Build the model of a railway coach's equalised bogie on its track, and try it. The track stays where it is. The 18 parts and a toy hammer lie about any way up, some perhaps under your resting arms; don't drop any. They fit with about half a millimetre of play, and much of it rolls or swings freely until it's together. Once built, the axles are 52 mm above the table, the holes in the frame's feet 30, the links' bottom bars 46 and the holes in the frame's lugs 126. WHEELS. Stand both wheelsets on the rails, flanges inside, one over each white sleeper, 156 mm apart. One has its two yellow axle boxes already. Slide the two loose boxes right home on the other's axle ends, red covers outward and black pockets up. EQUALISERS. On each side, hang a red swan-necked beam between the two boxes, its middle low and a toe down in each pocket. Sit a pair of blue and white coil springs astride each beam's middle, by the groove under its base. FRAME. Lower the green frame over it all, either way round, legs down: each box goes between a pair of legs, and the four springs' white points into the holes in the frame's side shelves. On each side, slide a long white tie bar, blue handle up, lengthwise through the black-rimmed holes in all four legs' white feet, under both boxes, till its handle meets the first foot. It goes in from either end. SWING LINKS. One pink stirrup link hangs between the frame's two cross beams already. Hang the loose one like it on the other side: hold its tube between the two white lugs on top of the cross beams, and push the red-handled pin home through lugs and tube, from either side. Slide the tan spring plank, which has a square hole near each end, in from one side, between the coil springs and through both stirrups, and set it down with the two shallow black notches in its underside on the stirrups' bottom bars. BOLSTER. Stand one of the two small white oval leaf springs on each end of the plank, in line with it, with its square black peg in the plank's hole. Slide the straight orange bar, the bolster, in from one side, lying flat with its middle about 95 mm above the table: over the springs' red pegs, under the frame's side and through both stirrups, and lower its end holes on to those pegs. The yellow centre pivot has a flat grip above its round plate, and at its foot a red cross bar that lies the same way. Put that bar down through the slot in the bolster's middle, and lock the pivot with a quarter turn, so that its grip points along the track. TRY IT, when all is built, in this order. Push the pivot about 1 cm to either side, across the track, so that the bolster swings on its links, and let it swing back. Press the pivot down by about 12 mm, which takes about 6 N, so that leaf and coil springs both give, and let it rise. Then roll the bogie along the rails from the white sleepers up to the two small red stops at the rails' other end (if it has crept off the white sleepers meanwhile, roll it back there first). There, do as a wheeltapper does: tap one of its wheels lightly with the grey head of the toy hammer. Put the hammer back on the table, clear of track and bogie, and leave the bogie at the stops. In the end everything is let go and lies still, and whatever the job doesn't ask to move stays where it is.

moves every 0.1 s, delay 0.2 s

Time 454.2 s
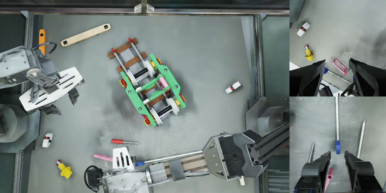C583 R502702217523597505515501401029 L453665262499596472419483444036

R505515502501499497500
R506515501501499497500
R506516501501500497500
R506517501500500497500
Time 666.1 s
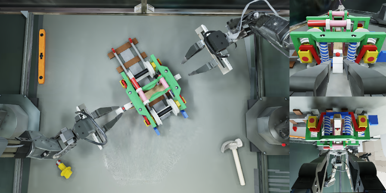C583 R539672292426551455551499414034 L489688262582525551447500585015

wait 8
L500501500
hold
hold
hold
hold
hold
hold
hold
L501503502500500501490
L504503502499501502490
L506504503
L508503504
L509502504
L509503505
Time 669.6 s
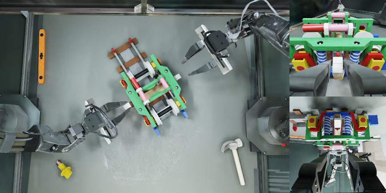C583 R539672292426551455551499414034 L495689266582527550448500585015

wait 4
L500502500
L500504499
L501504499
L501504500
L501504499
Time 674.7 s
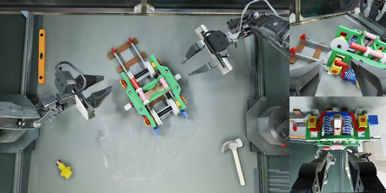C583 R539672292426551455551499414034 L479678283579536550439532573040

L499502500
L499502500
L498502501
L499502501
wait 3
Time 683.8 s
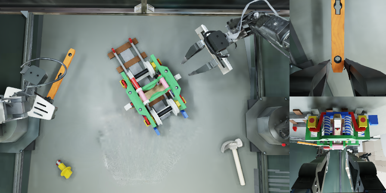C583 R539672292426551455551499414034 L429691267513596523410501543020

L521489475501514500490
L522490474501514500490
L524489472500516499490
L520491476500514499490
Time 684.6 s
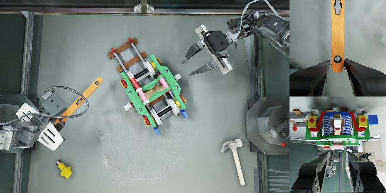C583 R539672292426551455551499414034 L441687249519597518430501572020

L519495481500511499490
L517496482500510499490
L515496485500507498490
L514497489500506499490
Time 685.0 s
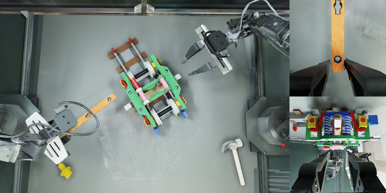C583 R539672292426551455551499414034 L447687242521597515442500581020

L514498492500506499490
L513498494500505499490
L511498495500503499490
L511496498
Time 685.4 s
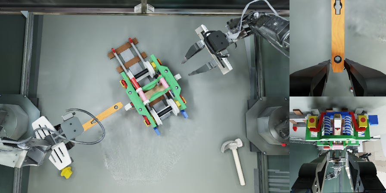C583 R539672292426551455551499414034 L449688240521597514447499585020

L512496500
L512496501
L510495501
L507495500
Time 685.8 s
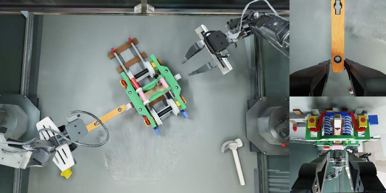C583 R539672292426551455551499414034 L451688240521597514448499586020

L505496500
L505495499
L506495499
L506495499
L503497500
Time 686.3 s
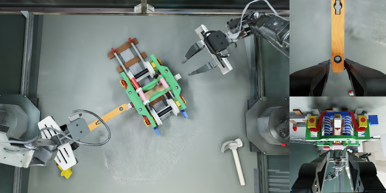C583 R539672292426551455551499414034 L453687240522597514448499585020

L502498500
L502498500
L501499500
hold
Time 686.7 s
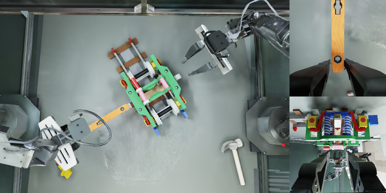C583 R539672292426551455551499414034 L453687240522597514448500585020

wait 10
L502500501
L505500502
L506500504
L506500504
L506500504
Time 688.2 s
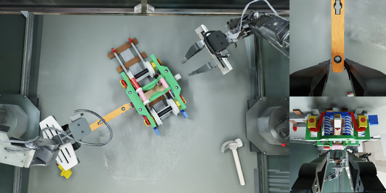C583 R539672292426551455551499414034 L455687241522596514448500585020

L507499504
L507499503
L507499503
L506500503
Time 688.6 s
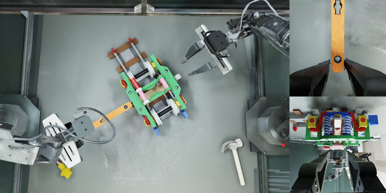C583 R539672292426551455551499414034 L457687242522596514448500585020

L506499503
L506499503
L506499503
L506500503
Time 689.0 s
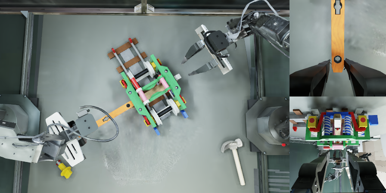C583 R539672292426551455551499414034 L459687243522596514448499585020

L507499504
L507499504
L507499503
L506499503
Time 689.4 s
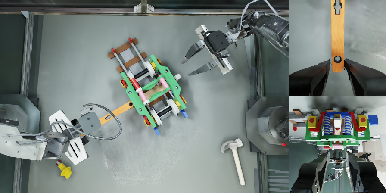C583 R539672292426551455551499414034 L460687245522596514448499585020

L506499503
L506499503
L507499503
L506499504
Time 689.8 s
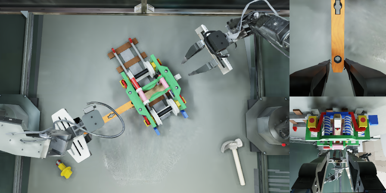C583 R539672292426551455551499414034 L462687246522596514448499585020

L507499503
L507499503
L507499504
L507498503
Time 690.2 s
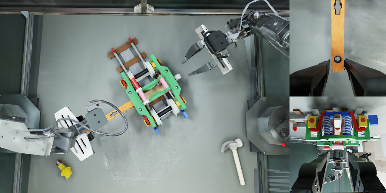C583 R539672292426551455551499414034 L464687247522597514448499585020

L507499504
L507499503
L507498503
L507498503
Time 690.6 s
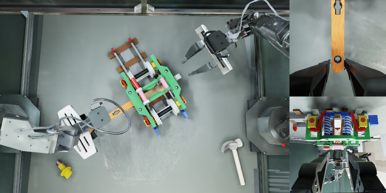C583 R539672292426551455551499414034 L466687248522597514448499585020

L506498504
L506499504
L506499504
L507498503
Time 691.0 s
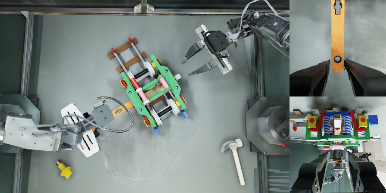C583 R539672292426551455551499414034 L468687250522597514448499585020

L507498504
L507498504
L507498503
L507498503
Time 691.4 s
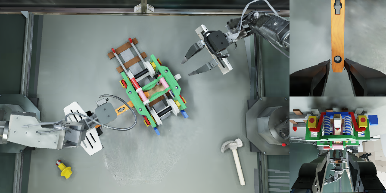C583 R539672292426551455551499414034 L470687251522597514448499585020

L507498503
L507498503
L507498503
L507498504
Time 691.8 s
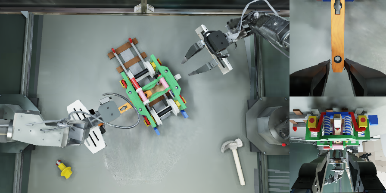C583 R539672292426551455551499414034 L472687252522597514448499585020

L507498504
L507498504
L506498503
L507497503
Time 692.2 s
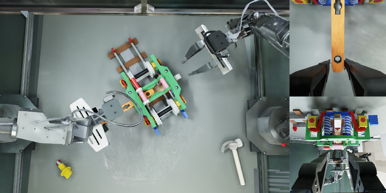C583 R539672292426551455551499414034 L474687253522597514448499586020

L507497504
L507497504
L507497504
L507498504
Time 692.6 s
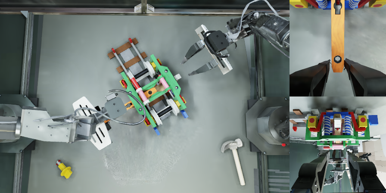C583 R539672292426551455551499414034 L476687254522597514448499586020

L507498504
L507497504
L507498504
L506498504
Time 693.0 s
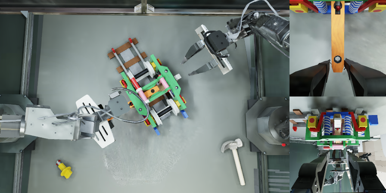C583 R539672292426551455551499414034 L478687256522597514448499586020

L507497503
L507497503
L506497504
L506497504
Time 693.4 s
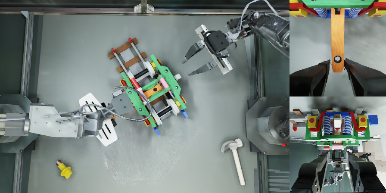C583 R539672292426551455551499414034 L480688257522597514448499586020

L506497504
L504497503
L502497501
L501497501
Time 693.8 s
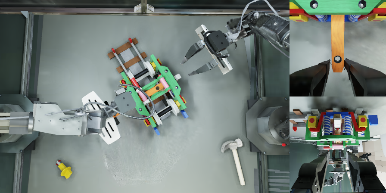C583 R539672292426551455551499414034 L482688258522597514448499586020

L501497500
L501497500
L501497500
L501498501
L500498500
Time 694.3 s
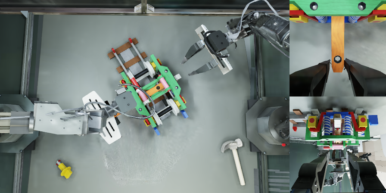C583 R539672292426551455551499414034 L482687258522597514448500585020

hold
L501498500
L501498500
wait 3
L502499501
L503499502
L505500504
L505501504
L507501504500500499490
L507501505
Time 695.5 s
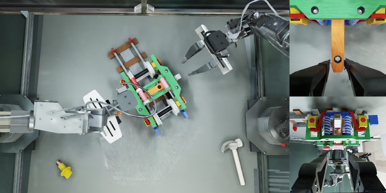C583 R539672292426551455551499414034 L484686259522596514448500585020

L507501505
L508502505
L508501506501500499490
L508501506
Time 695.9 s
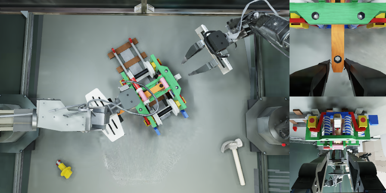C583 R539672292426551455551499414034 L485686260523596513448500585020

L508501506
L508500505
L509500506
L508501505501500499490
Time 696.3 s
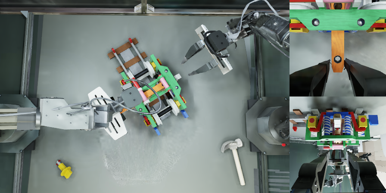C583 R539672292426551455551499414034 L487687261523596514448500585020

L500500500500500500490
L500500500
hold
hold
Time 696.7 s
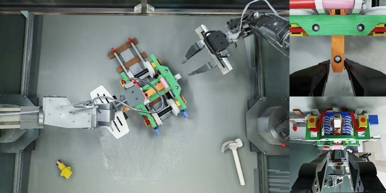C583 R539672292426551455551499414034 L488687261524596514448501585020

L502501501
L504500503
L506501504
L507501504
L507501505501500499490
L508501505
L508502505
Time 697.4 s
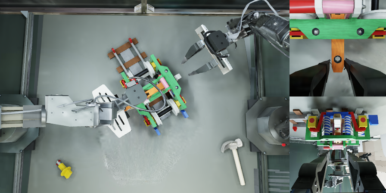C583 R539672292426551455551499414034 L490687263524596514448501585020

L508501505
L506501504
L503502503
L503501502
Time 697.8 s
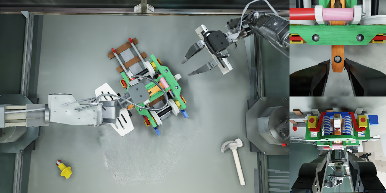C583 R539672292426551455551499414034 L492687264524596514448501585020

L502502501
L502501501
L502501501
L501501501
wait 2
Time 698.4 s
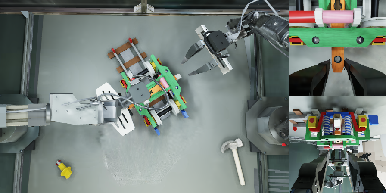C583 R539672292426551455551499414034 L492687264524596514448500585020

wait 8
L502500501
L503501502
L504500502
L505500503
L505500503
L504500503
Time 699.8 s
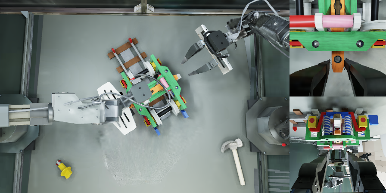C583 R539672292426551455551499414034 L494687265525596515448500585020

L504500503
L504500503
L503500501
L501499500
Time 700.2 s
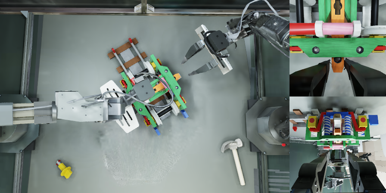C583 R539672292426551455551499414034 L496687266525596515448500585020

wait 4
L499501499
L499502500500500501490
L499505499
L499506499
L499506500
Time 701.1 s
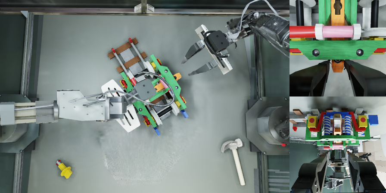C583 R539672292426551455551499414034 L496688266524596515448500585020

L499506499
L498505499
L498504499
L498504499
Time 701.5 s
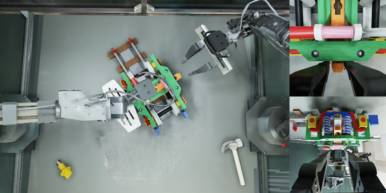C583 R539672292426551455551499414034 L496688266524596515448500586020

L498505499
L497504499
L497504499
L497503499
L499502499
hold
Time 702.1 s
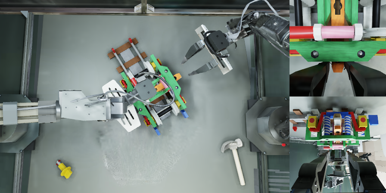C583 R539672292426551455551499414034 L496689266524596515448500586020

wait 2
L499500500499499501527
L499500500499499501527
L500500499500500500521
hold
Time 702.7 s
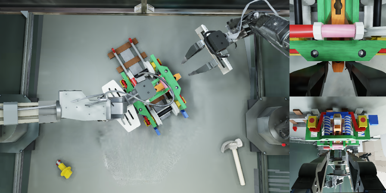C583 R539672292426551455551499414034 L495690266523596514448500585043

hold
hold
hold
hold
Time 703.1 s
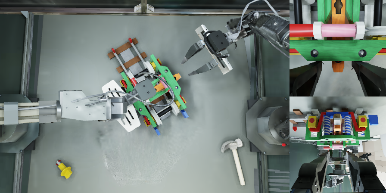C583 R539672292426551455551499414034 L495689266523596514448500585045

hold
L503490500500500499500
L505480499500500497500
L503475497500501497500
L499474493500502498500
L496480491501504501500
L496486492501504502500
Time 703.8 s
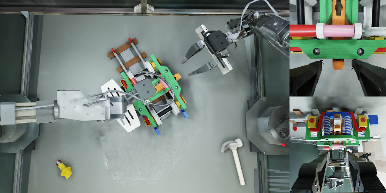C583 R539672292426551455551499414034 L495685265523596514448500585045

L495490494501504502500
L496490496501503501500
L498491497
L498492495501503500500
